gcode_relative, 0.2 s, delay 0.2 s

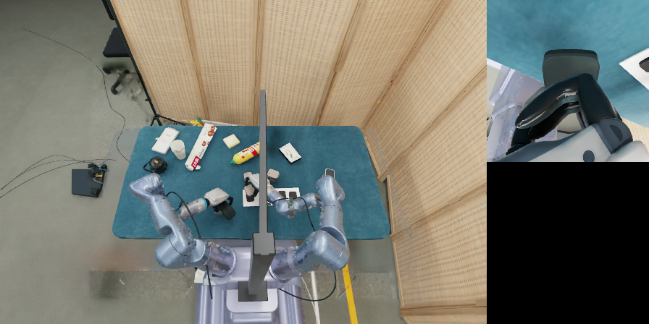R 392 13 69, -28 59 -75, 90 43 0, 57, tips -25 92 116, -40 139 132, -35 80 77, -48 80 63, -63 77 56. L 285 133 80, -40 -42 -81, 73 -69 0, 46, tips 14 95 112, 33 135 133, 34 76 83, 44 79 65, 61 78 58. Camera -173 17 1266, 52 3 -85, 4 -100 -1

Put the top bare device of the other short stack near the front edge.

T1 G91 G1 X-21.0 Y-2.3 Z-2.6 A-0.3 B-0.1 C3.5 S38.2
T2 G91 G1 X0.0 Y0.0 Z0.0 A0.0 B0.0 C0.0 S29.1
